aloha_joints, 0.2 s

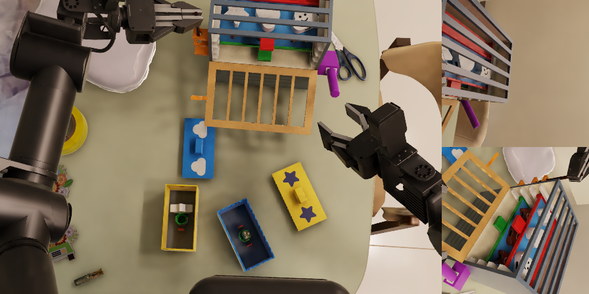R joints 2 -40 5 -139 -46 64 0, 425 -147 274, 66 49 -57, 61 -79 1, 53. L joints -47 24 -32 -50 24 0 -73, 600 120 294, 17 -95 -25, -98 -18 0, 6. Camera 163 45 1168, 22 1 -97, 5 -100 0
[-0.825, 0.418, -0.560, -0.873, 0.415, -0.003, -1.268, 0.06, 0.040, -0.699, 0.093, -2.428, -0.810, 1.117, -0.003, 0.50]

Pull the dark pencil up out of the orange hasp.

[-0.835, 0.382, -0.569, -0.765, 0.396, -0.084, -1.286, 0.00, -0.097, -0.515, 0.109, -2.438, -0.869, 1.302, -0.195, 0.49]
